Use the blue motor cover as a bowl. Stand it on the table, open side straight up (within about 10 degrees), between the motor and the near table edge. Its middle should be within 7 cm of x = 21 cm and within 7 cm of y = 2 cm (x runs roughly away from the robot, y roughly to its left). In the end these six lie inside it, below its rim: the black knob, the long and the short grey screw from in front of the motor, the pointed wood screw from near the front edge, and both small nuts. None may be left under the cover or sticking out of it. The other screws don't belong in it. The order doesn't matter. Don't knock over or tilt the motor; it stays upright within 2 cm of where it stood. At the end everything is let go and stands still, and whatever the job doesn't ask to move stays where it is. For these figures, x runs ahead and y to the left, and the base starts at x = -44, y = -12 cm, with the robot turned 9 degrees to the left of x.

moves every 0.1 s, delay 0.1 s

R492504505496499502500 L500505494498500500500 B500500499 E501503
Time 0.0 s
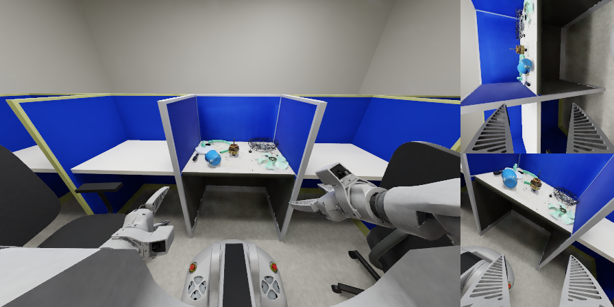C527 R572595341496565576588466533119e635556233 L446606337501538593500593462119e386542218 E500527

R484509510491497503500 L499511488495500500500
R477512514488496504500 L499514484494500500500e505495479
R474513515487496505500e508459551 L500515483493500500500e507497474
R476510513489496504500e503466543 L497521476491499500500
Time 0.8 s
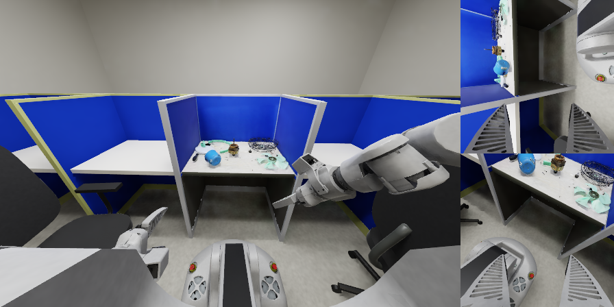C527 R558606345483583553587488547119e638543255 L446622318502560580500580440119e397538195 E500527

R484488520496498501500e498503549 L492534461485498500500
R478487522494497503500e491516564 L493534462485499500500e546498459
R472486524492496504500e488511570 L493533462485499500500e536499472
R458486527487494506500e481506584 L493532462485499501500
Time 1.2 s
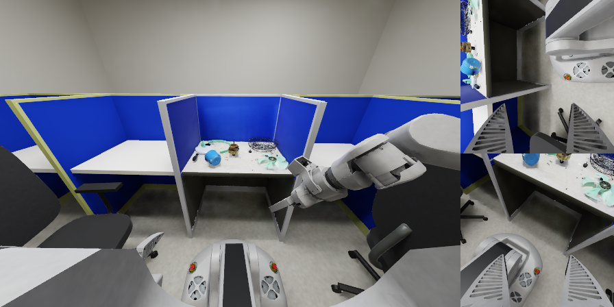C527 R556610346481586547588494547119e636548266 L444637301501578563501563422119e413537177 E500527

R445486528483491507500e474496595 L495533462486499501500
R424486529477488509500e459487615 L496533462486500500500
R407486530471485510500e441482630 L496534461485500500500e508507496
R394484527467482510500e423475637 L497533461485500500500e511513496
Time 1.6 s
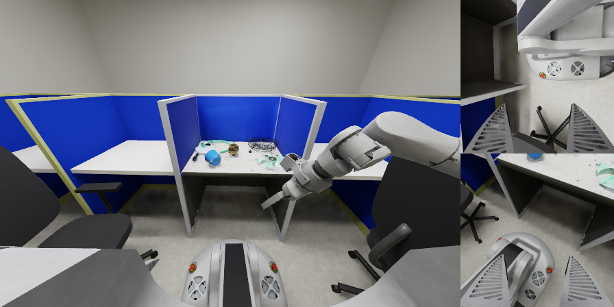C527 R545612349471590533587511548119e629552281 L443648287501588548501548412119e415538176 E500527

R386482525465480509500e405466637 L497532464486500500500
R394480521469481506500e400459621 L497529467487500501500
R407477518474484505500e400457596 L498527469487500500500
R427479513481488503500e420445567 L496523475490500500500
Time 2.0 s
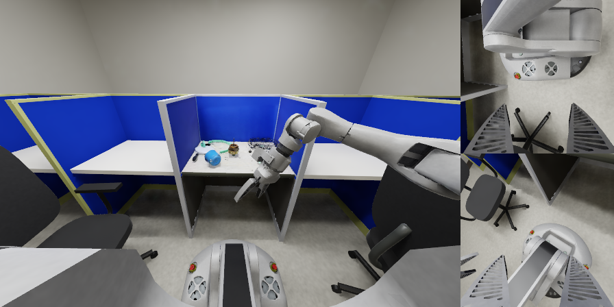C527 R514610354457590494576540551119e609547309 L442660272501596530501530404119e417543176 E500527

R443483508486492503500e438437544 L497519480492500500500e505513501
R461482511493495503500e455439527 L499515483493500500500e507512499
R469484509494497503500e461448517 L500512487495500500500
R472487506494497503500e457457513 L498511489495500500500
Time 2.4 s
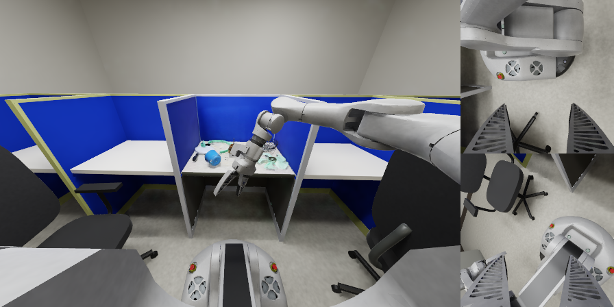C527 R497607353454585475570552549119e588531324 L442666265501598520501520402119e417547177 E500527

R471488506494497502500e452465510 L498512488495500501500
R480491506498498501500e467479506 L500507493
R490493504 L499502498
R499498503
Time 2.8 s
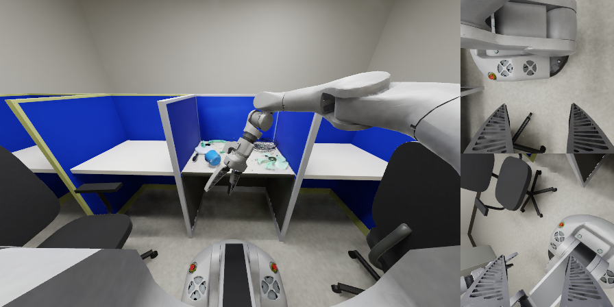C527 R490604354452582469567557548119e577522327 L442669262501599516501516401119e417549177 E500527

R501500502
hold
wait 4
E520574
E520574
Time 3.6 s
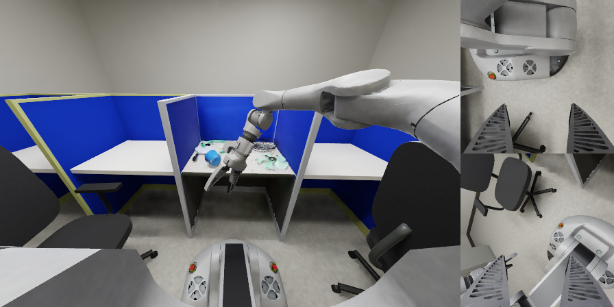C527 R490604355453583470567556548119e577521327 L441669262500599516501516401119e417549177 E501531

E509532
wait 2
B505501499
B510502498
B515503497
B519504497
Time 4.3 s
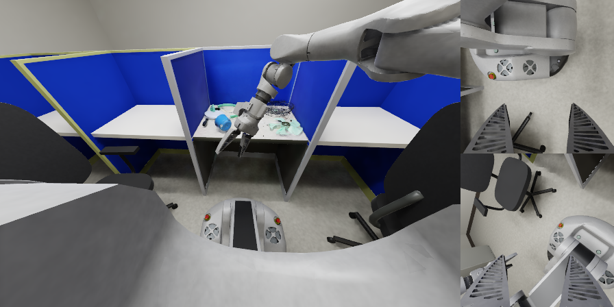C541 R493597361451583474571556543119e578514327 L438661273501599516494516401119e407542190 E504542

B521504497
B522504497
B522504496
B522505496
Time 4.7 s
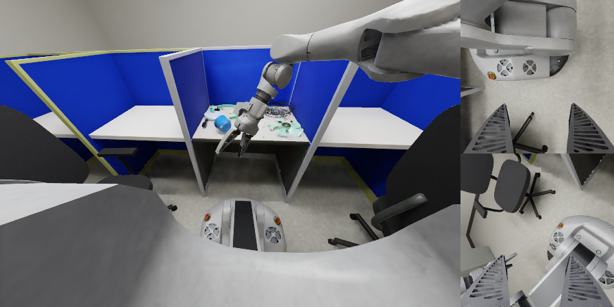C541 R495596357450583474571556543119e579513323 L439660269502599516493516402119e408541186 E504542

B522505496
B522505496
B523505497
B523505497
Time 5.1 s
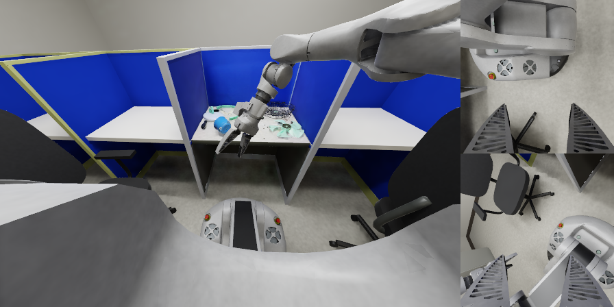C542 R497598356451583473571556543119e582515322 L442663267501599516494516401119e412543184 E504542

B523505496
B523505496
B522505496
B522505496
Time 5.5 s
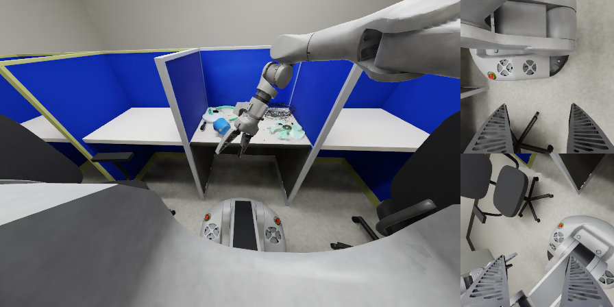C541 R492597359451583473570556544119e577514325 L437661269501599516495516401119e408542186 E504542

B522504496
B522504496
B523504497
B523505497
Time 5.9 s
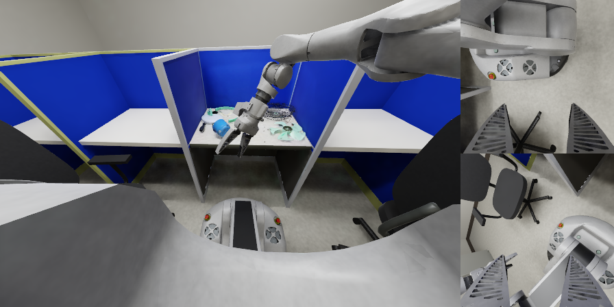C542 R499600358451583474571556543119e583516324 L443664270501599516493516401119e413544187 E504542

B523505497
B523505496
B522505496
B522505496
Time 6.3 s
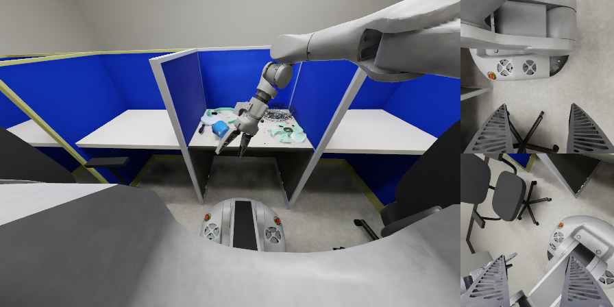C541 R492596358451583473571556543119e577512324 L437660269501599516494516401119e407540186 E504542

B522505496
B522505496
B522505496
B523505497
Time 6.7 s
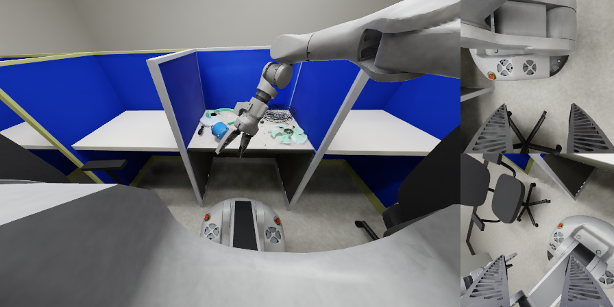C541 R494593357451583473570556544119e579509324 L440657267501599516495516401119e411537184 E504542

B523505497
B523505496
B523505496
B522504496
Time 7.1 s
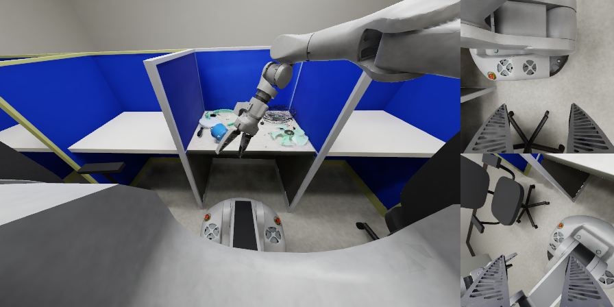C541 R492597357451583473571556543119e577514323 L437661268501599516494516401119e407542185 E504542

B522504496
B522504496
B522505496
B522505497
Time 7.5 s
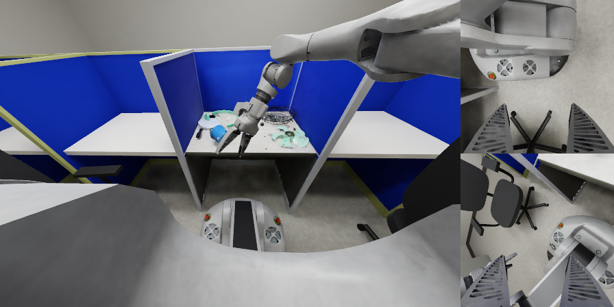C542 R494597356451583473570556544119e579514323 L440661267501599516495516401119e411542183 E504542

B522505497
B522505496
B523505496
B523505496
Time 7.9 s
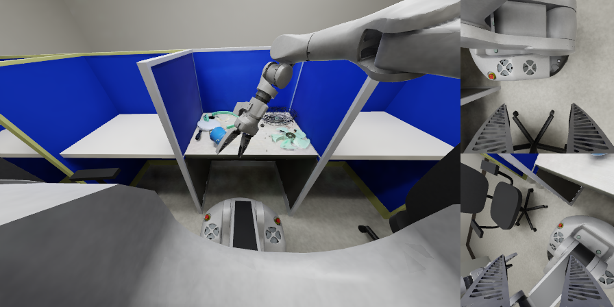C541 R493597358451583473571556543119e577514325 L438662270501599516494516401119e408542186 E504542

B523505496
B523505496
B522505496
B522505497
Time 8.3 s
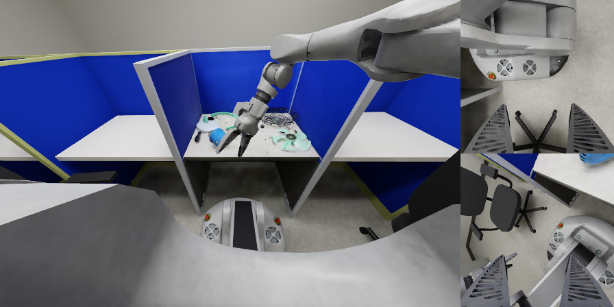C541 R496595354451583473571556543119e581511320 L441659266501599516494516401119e411540182 E504542

B522505497
B522505496
B522505496
B522505496
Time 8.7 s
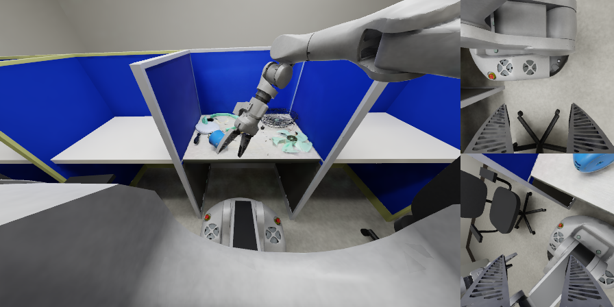C542 R498594358451583473571556543119e583510324 L443658269501599516494516401119e414539185 E504542

B522505496
B523505497
B523505497
B523505496
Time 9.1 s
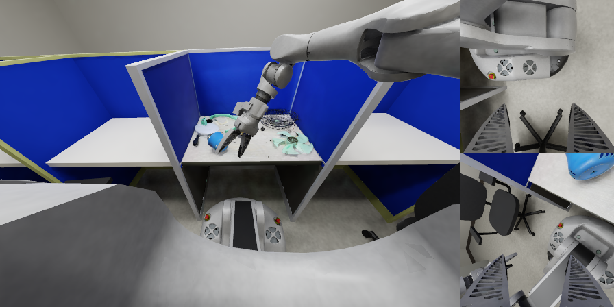C542 R492597356450583475572556541119e575514320 L434661269502599516491516402119e402542187 E504542

B523505496
B522505496
B522505496
B522505496
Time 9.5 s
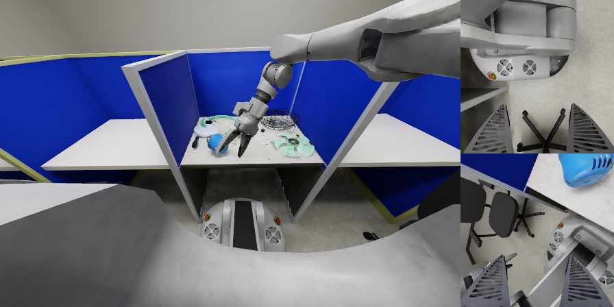C541 R494593361451583474571556543119e579510327 L439658272501599516494516401119e408538189 E504542

B522504496
B522504497
B522505497
B523505497
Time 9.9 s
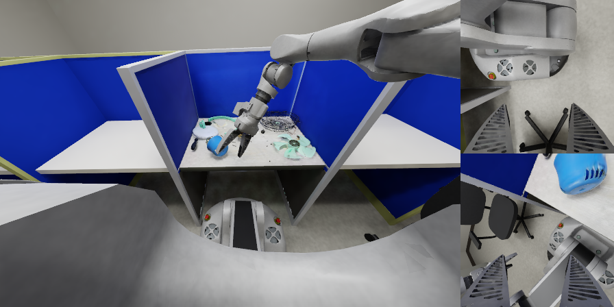C541 R491600359451583473570556544119e576517326 L437665270501599516495516401119e408545187 E504542

B523505496
B523505496
B523505496
B522505496
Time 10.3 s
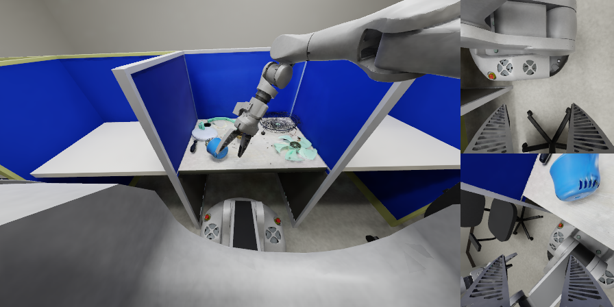C541 R492599358451583474571556543119e576515323 L436663270501599516493516402119e405543187 E504542

B522505496
B522505496
B522505496
B522505497
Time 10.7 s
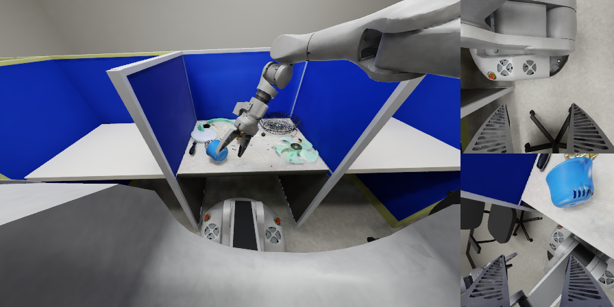C541 R492594355451583473570556544119e577511322 L438658265501599516495516401119e409539182 E504542

B522505497
B522505496
B522505496
B522505496
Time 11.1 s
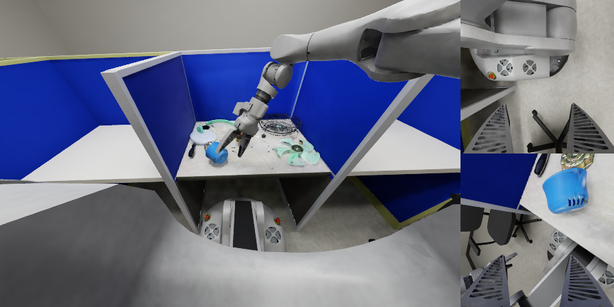C542 R497595354451583473571556543119e582512320 L442659265501599516494516401119e412540182 E504542

B523505496
B523505496
B523505496
B523505497
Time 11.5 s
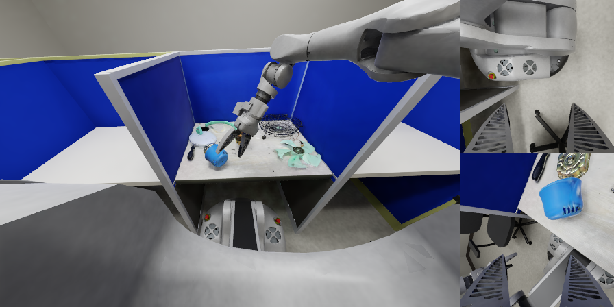C541 R493594359451583473571556543119e578511325 L438658270501599516494516401119e408539187 E504542

B522505497
B522505496
B522505496
B522505496
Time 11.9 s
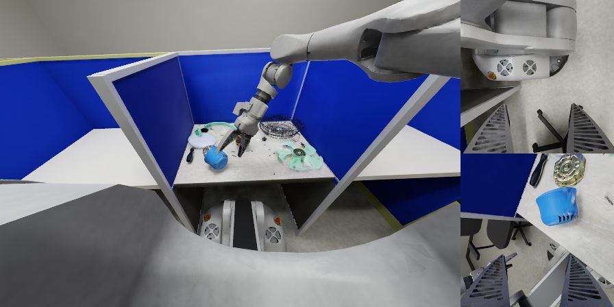C542 R495596358451583473571556543119e580513324 L440661269501599516494516401119e410541186 E504542

B522505496
B522505496
B522505496
B522505496
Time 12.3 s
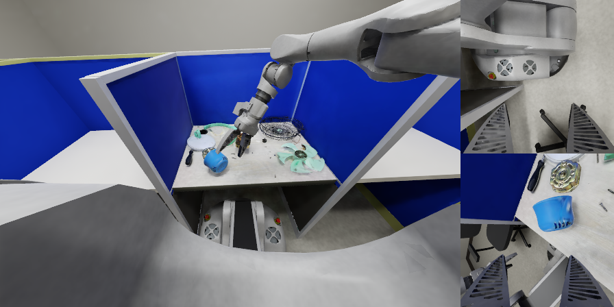C541 R494596357451583474571556543119e579513323 L439661269501599516493516401119e408541186 E504542

B522505497
B522505497
B523505497
B523505496
